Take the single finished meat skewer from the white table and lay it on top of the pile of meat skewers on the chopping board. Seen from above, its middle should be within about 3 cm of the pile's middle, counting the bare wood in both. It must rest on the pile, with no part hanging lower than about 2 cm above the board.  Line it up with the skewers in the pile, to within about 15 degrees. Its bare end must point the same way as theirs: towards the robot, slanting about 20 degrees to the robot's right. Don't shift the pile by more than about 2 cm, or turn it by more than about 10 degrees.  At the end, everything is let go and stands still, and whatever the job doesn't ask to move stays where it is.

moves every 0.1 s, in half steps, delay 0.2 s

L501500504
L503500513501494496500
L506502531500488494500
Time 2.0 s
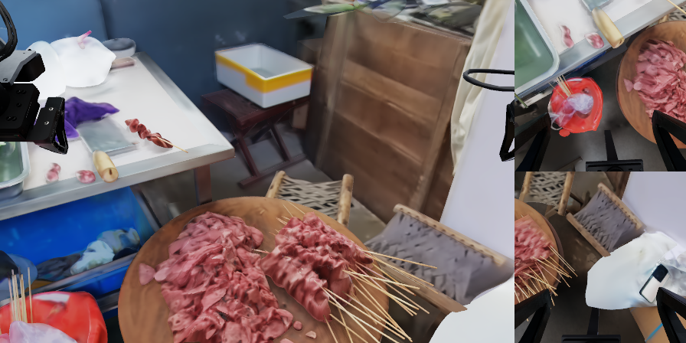C533 R596574372498590545600501502098 L419571369500588548600500500098

L512502551499482487500
L517500571502474486500
L521498584505466483500
L527498596508460479500
L534500606508454477500
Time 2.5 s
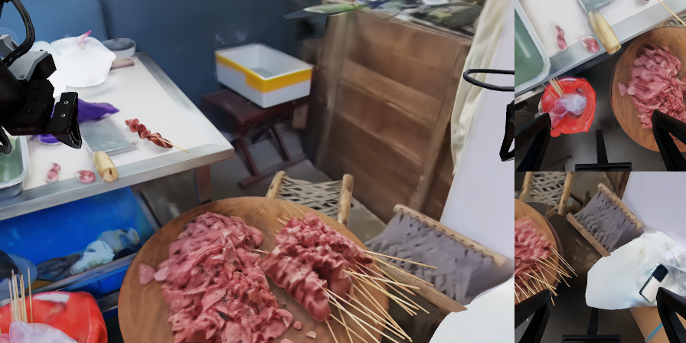C533 R596574372498590545600501502098 L422573375503589545600494506098

L541506612509448475500
L551512615507446475500
L557518614507444473500
L562520611507444473500
L566524604509444473500
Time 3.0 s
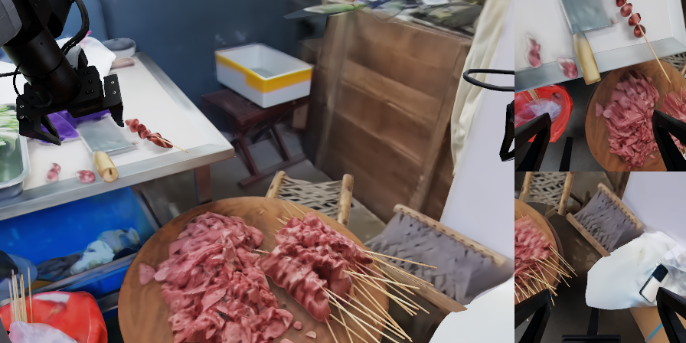C533 R596574372498590545600501502098 L433578396505590544592479532098

L568526596509446475500
L564526587508450477500
L558522577508454479500
L549520565509458482500
L538514551508466486500
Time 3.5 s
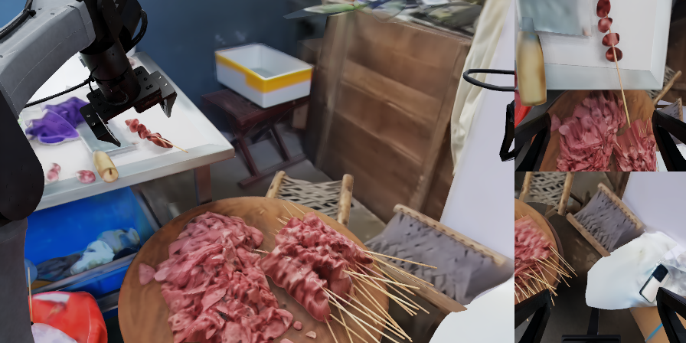C533 R596574372498590545600501502098 L447585411506590544578469554098

L525506538508474492500
L511498530507482496500
L501496521506488500500
L498494516506492502500
L498498514506494502500
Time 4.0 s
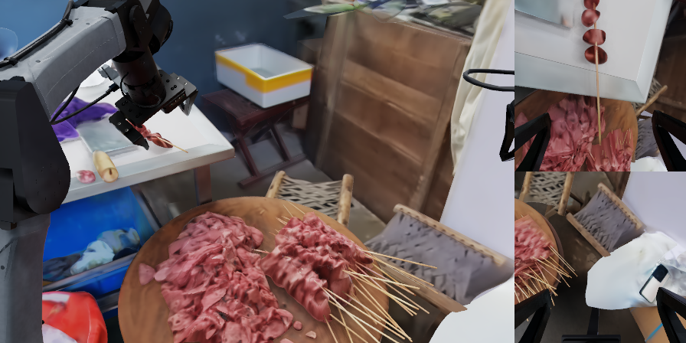C533 R596574372498590545600501502098 L454589418506589546566462564098

L498498514506494502500
L498498514505496503500
L499500510
L500500508
L500500506
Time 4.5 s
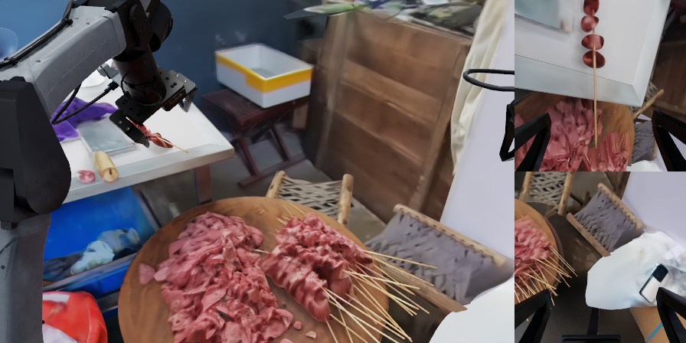C533 R596574372498590545600501502098 L454588419504588548565461565098

hold
hold
hold
hold
hold
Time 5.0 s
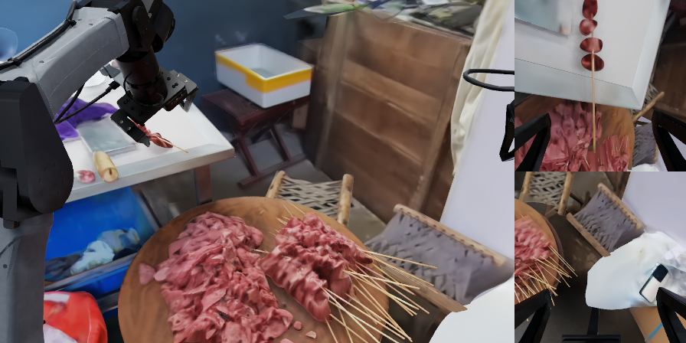C533 R596574372498590545600501502098 L454588420503587548565461565098

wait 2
L495528511495502495471
L490554524492504492471
L492552523490506491484
L492562523488508491474
L496562522488508489474
L501556521492508490478
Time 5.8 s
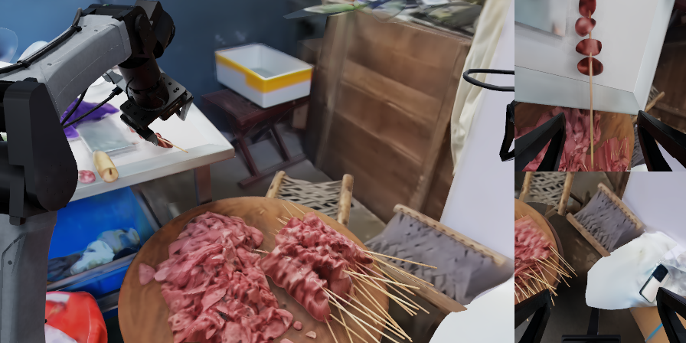C533 R596574372498590545600501502098 L454593423505588546565462566064

L501554519494508492490
L501544513495506495495
L501536511495504495500
L499526504497504495494
L496520501497504497494
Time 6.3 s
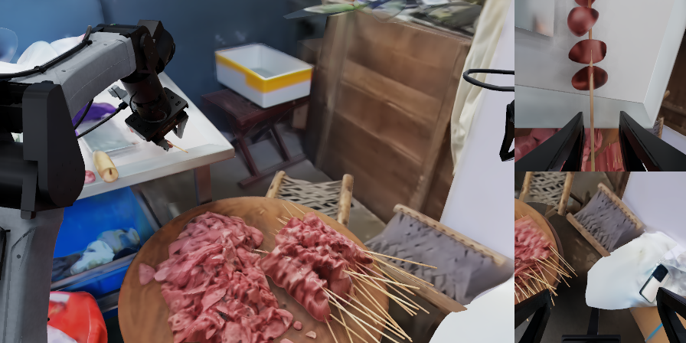C533 R596574372498590545600501502098 L454601427510590543565461565035

L495516497
L495514497
L493514496
L493514494
L495512495495502497490
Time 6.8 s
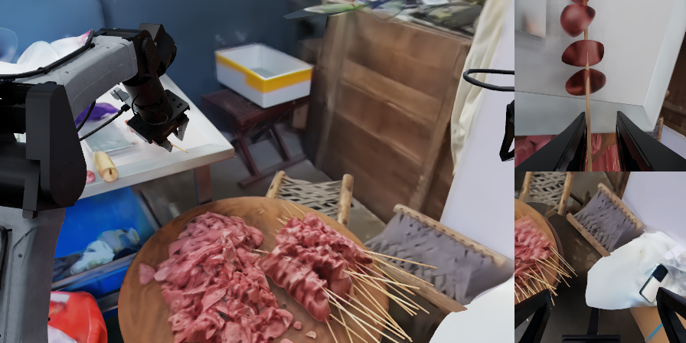C533 R596574372498590545600501502098 L454603428510589544565461565030

L497508495496502499490
L501502498498502499494
L501502496
L501502498
hold
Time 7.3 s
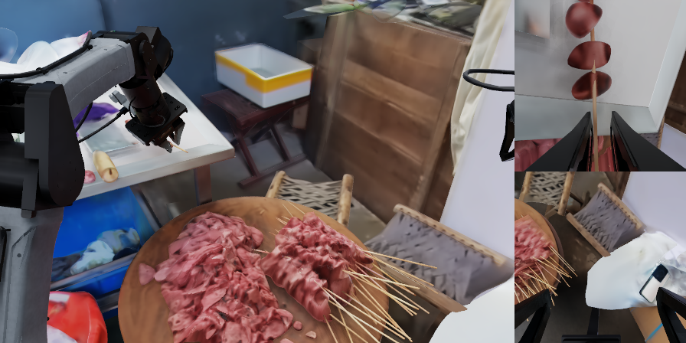C533 R596574372498590545600501502098 L454604427512590542565461565020

L501502498498498499480
L501502498498498499480
L501500498500498500494
hold
hold
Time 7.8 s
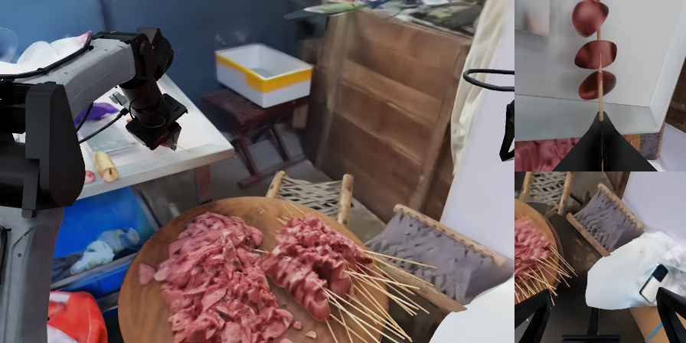C533 R596574372498590545600501502098 L454605427512590542566461565000

hold
L500484500
L500470500503498503500
L519440476505496505500
L536418456508494508500
L532430459508496508500
L523432469511498505500
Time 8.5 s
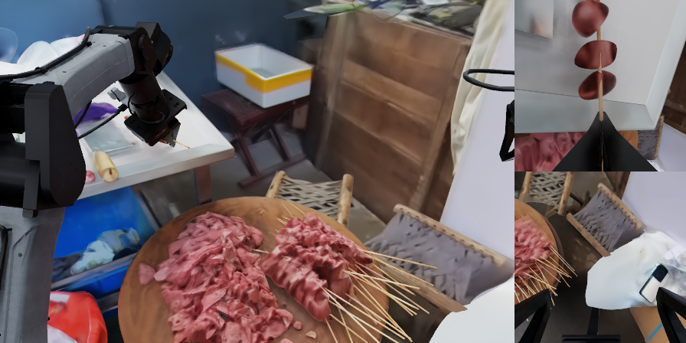C533 R596574372498590545600501502098 L455602426510591541565463567000

L499438487514496502500
L486450496512494501500
L486456498510494503500
L486458498510496503500
L490460499510496501500
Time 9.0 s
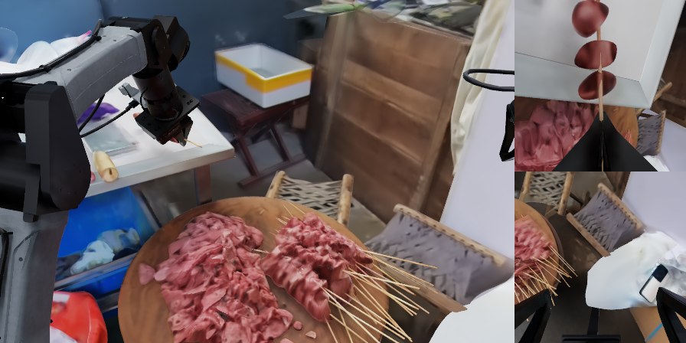C533 R596574372498590545600501502098 L460599422509591541567464565000

L492468498508498500500
L496482499
hold
L501506502
L501506502
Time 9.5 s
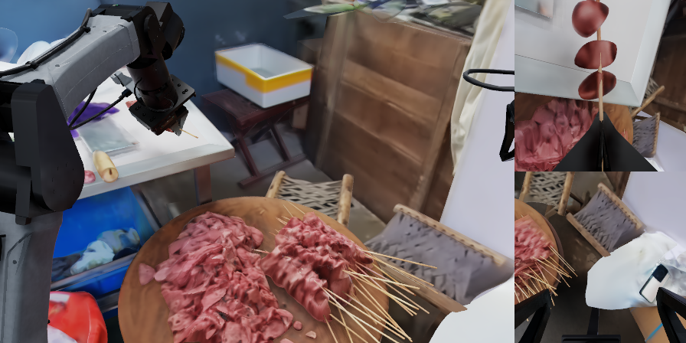C533 R596574372498590545600501502098 L458593421508589545566461565000

L501508502
L501506502
L501506502
L501506502
L501506502
L501506502
L501506502
L524506486
L549506470
L570506452
L584496441
L584480439505500497500
L554474458507496496500
L550478459505494497500
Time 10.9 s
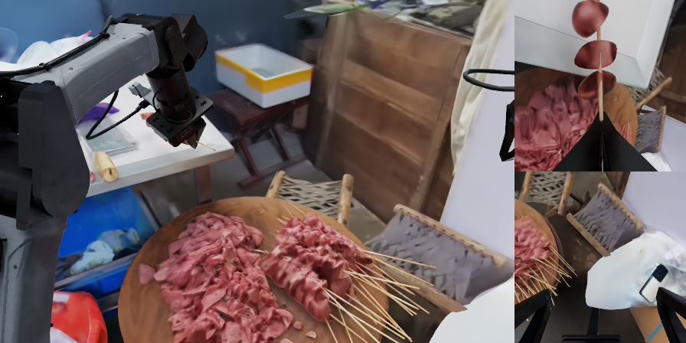C533 R596574372498590545600501502098 L468596415508591542567464565000

L555488455502494499500
L566494445
L555496448
L551494447
L549494447500496500500
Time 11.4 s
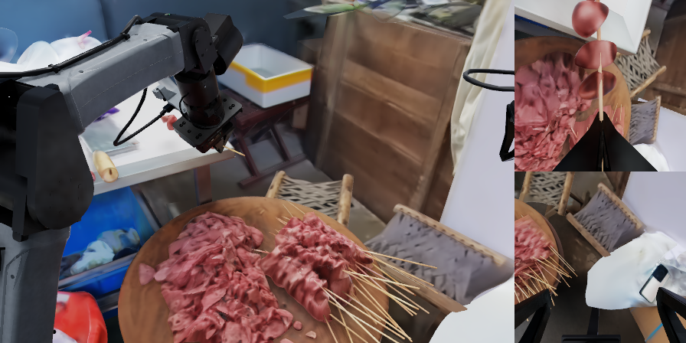C533 R596574372498590545600501502098 L483594406509590543567462564000

L557494441
L547496448
L550498445
L548502444498496499500
L556504438
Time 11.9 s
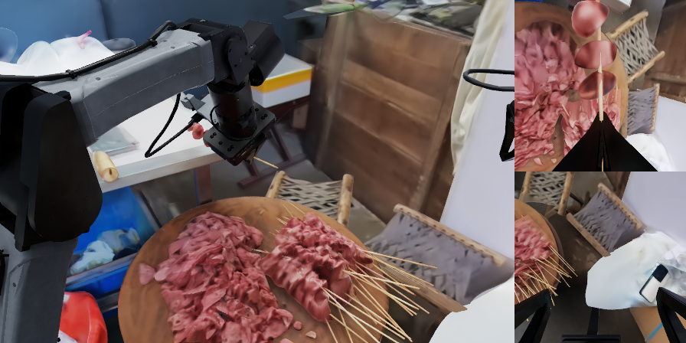C533 R596574372498590545600501502098 L495594398511590543567461564000

L543504445
L545510446
L547514448497494503500
L556518442495494503500
L546518452495496505500
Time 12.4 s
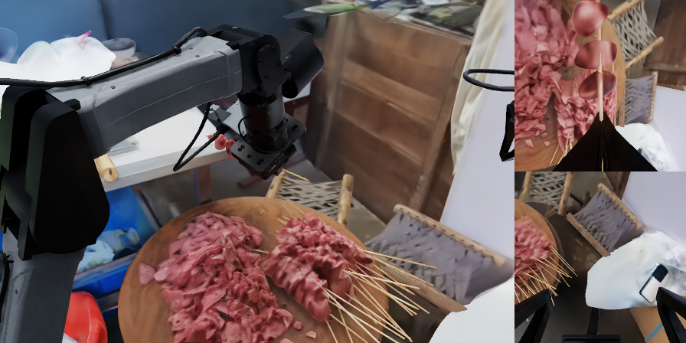C533 R596574372498590545600501502098 L506594390512589543566460564000

L550528453495496505500
L550534453494496507500
L559536447496496507500
L549532455496498507500
L547536454496498507500
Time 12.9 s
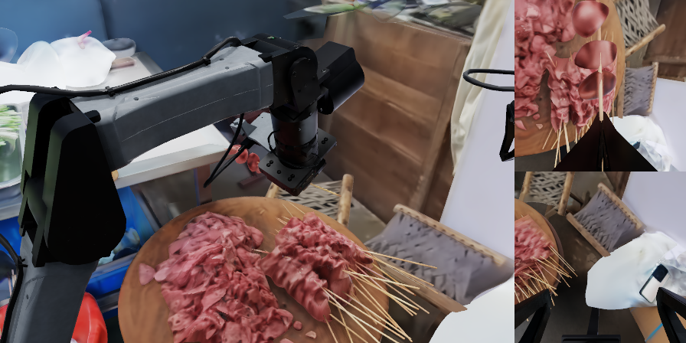C533 R596574372498590545600501502098 L518596380513590542565460565000

L545538456497496505500
L554542452498496506500
L544538458498496506500
L547544456498498506500
L541548461498496506500
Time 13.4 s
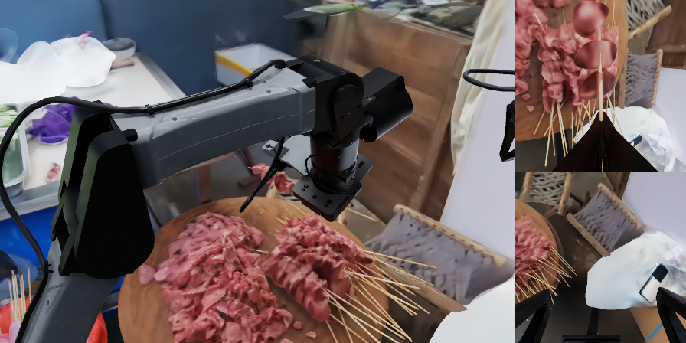C533 R596574372498590545600501502098 L529601373514590541565461565000

L541550463498496506500
L542548466
L531536475
L524530481
L516528486
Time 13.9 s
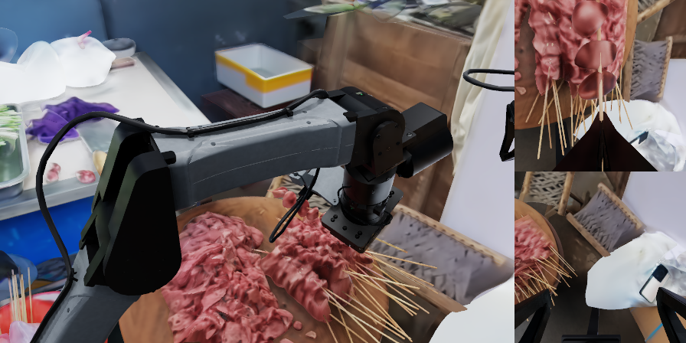C533 R596574372498590545600501502098 L537608366513591539565463566000

L514530485
L515534483
L512536485500500506500
L510538484500500508500
L508538484500500508500
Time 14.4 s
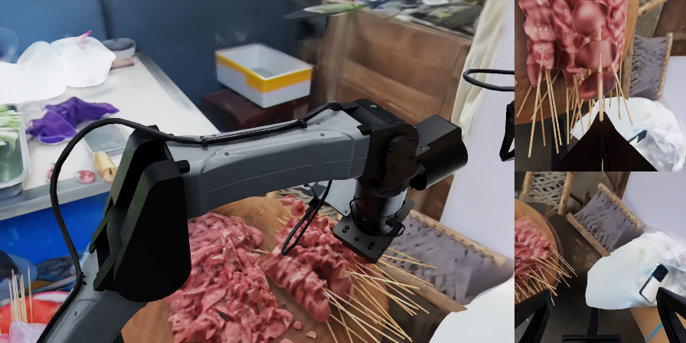C533 R596574372498590545600501502098 L541610364514591540563461567000

L508538484500500508500
L506532485500502508500
L501528488500500508500
L499526489500500508500
L496524491500500508500
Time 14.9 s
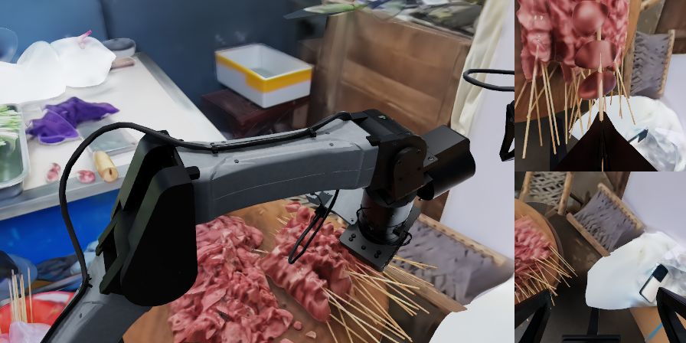C533 R596574372498590545600501502098 L543612363514591540563461567000

L496524491502502509500
L496524491502502509500
L496524491500502508500
L496518493498502506500
L497512497
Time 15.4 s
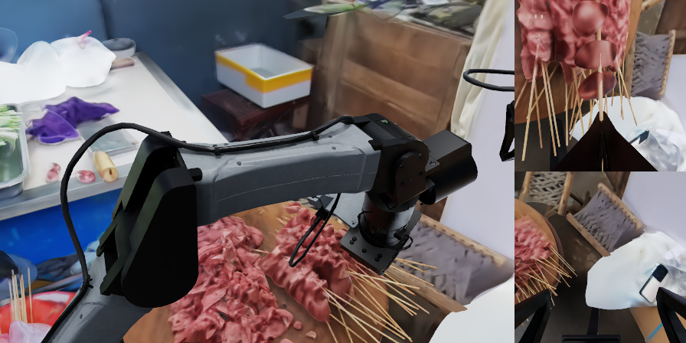C533 R596574372498590545600501502098 L543614362513591540564461567000

L496504499
hold
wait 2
L494512507499498498500
L489522512497496495500
L491518512497498495500
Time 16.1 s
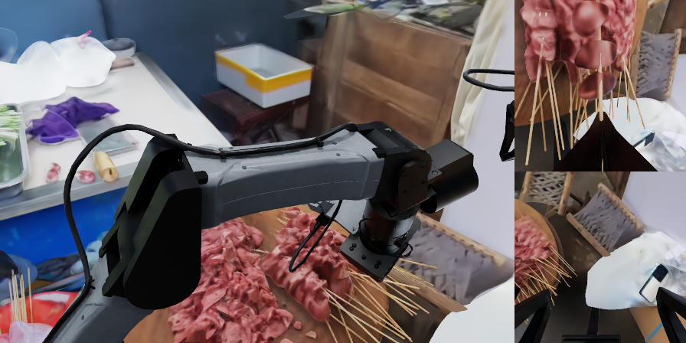C533 R596574372498590545600501502098 L543616361511591540565463566000

L499500512497498489500
L504484516498498483500
L503486511498498485500
L502480507497500487500
L505476505498500485500
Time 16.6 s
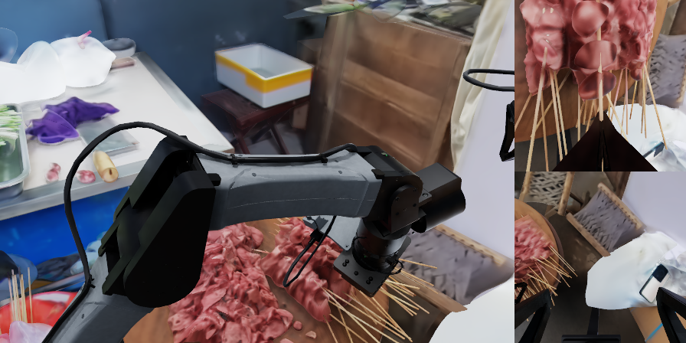C533 R596574372498590545600501502098 L540625362508592538565466568000

L505480505497500487500
L505486505499500487500
L505488505499500489500
L505492505499500489500
L504492507496500491500
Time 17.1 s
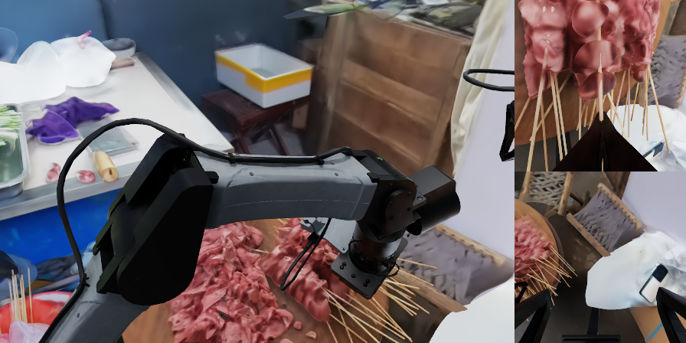C533 R596574372498590545600501502098 L540626362509592539564465568000

L505492505496500491500
L505492505496500493500
L505492505496500493500
L505492505496500493500
L505490505496500493500
L505492505498500493500
L505492505498500493500
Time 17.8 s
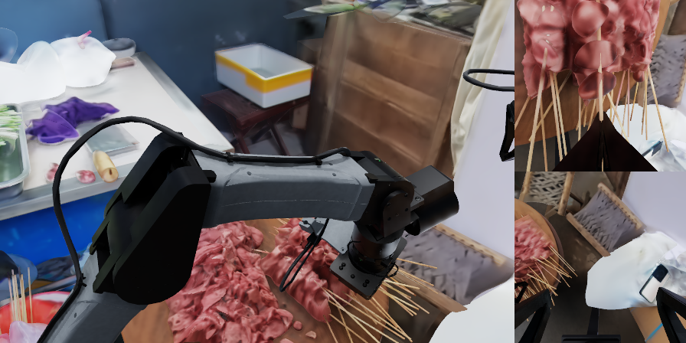C533 R596574372498590545600501502098 L540626362510592538564464568000

L505492505
L505492505
L505492505
L505492505
L505492505
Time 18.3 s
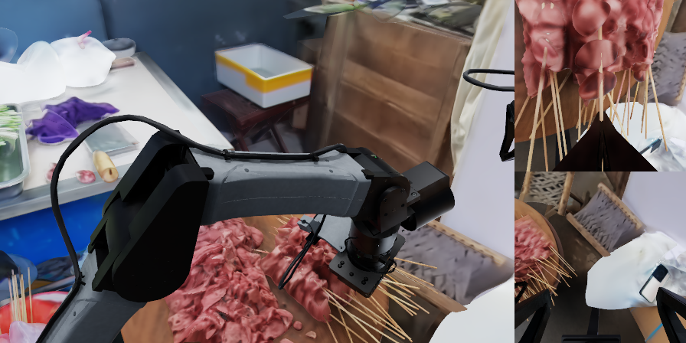C533 R596574372498590545600501502098 L540626362512593536564465569000

L505492505503500497518
L505492505503500497518
L501494502502500499513
L494500492
L487502486498502508500
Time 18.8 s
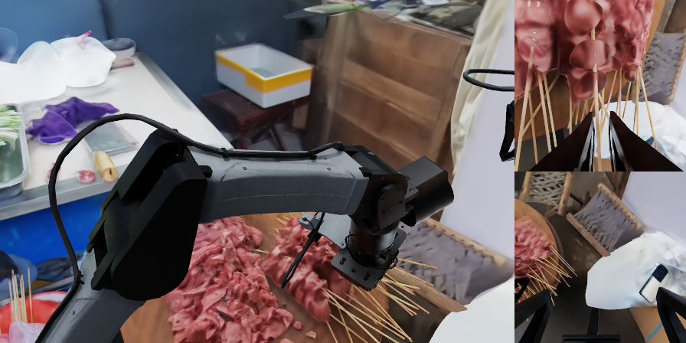C533 R596574372498590545600501502098 L542625364515591538561461569017

L487502486498502508500
L483472479498502508517
L482438475498500506517
L477398461498500506540
L482364452499500502540
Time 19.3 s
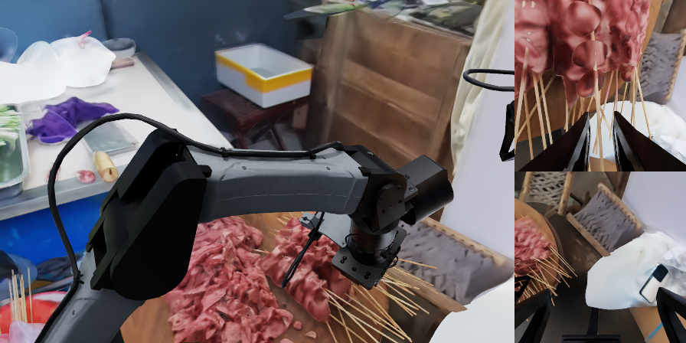C533 R596574372498590545600501502098 L541624364515591538562462569029

L484392459502500501530
L480438472499498502510
L477486486498496508500
L487506495498496508500
L495506497499496504500
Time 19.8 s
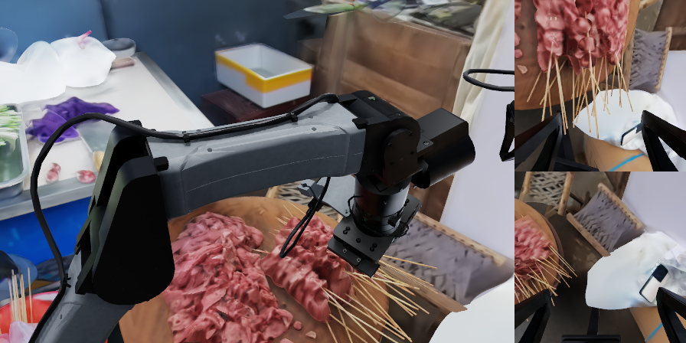C533 R596574372498590545600501502098 L539605358515591538563462567077

L498504499
L502504501
L504504501
L504504499
L504506499
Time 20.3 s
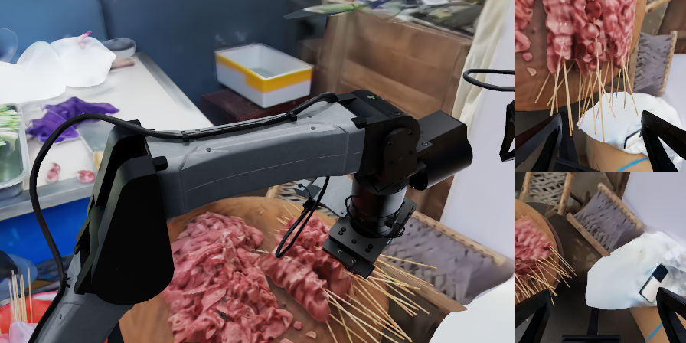C533 R596574372498590545600501502098 L538606358513592538563463568077

L502508499
L502508499
L502508499
L502508499
L502506501
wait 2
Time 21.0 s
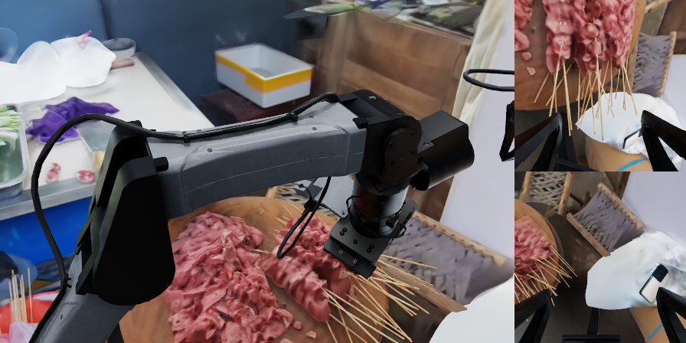C533 R596574372498590545600501502098 L538606358513592538562463569077

hold
hold
hold
hold
hold
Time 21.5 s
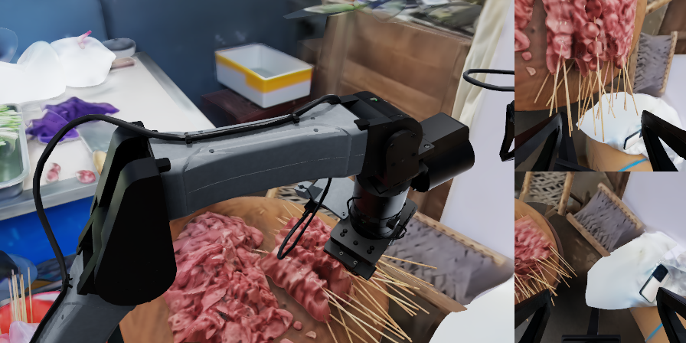C533 R596574372498590545600501502098 L538606358513592538563463569077

hold
hold
hold
hold
hold
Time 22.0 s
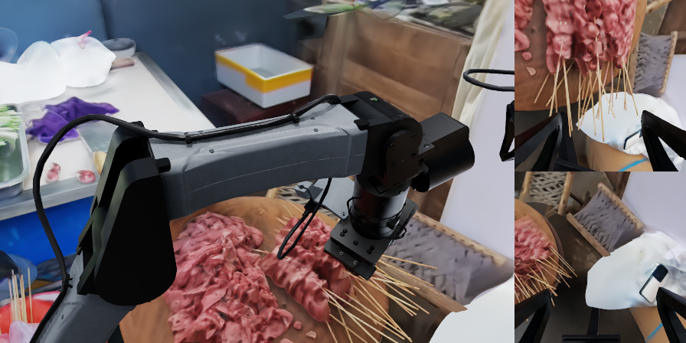C533 R596574372498590545600501502098 L538606358513592538563463569077

hold
hold
hold
hold
hold
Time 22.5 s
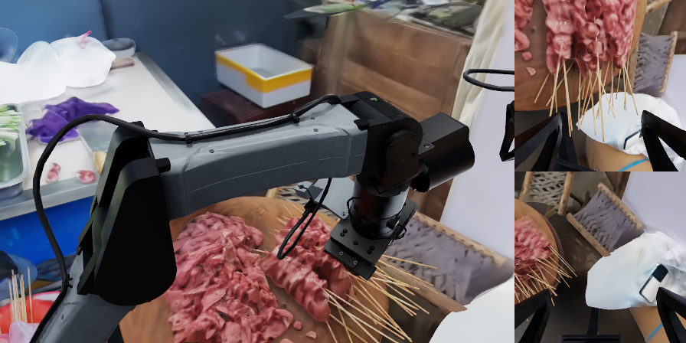C533 R596574372498590545600501502098 L538606358513592538563463569077

done
